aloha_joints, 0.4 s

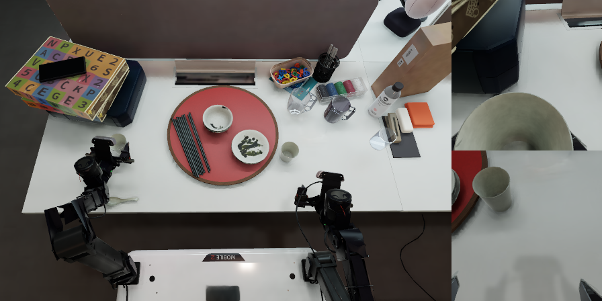R joints 4 36 37 -42 6 11, 233 -304 169, 72 -6 -69, -14 -99 -6, 86. L joints 20 99 36 43 27 10, 434 374 94, 93 -14 -34, -15 -99 0, 66. Camera 3 1 1024, 39 -2 -92, -2 -100 1
[0.341, 1.726, 0.621, 0.744, 0.467, 0.182, 0.75, 0.067, 0.636, 0.642, -0.735, 0.105, 0.189, 0.98]

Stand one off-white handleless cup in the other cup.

[0.157, 1.654, 0.579, 0.734, 0.347, 0.132, 0.28, 0.174, 0.625, 0.665, -0.787, 0.164, 0.184, 1.00]
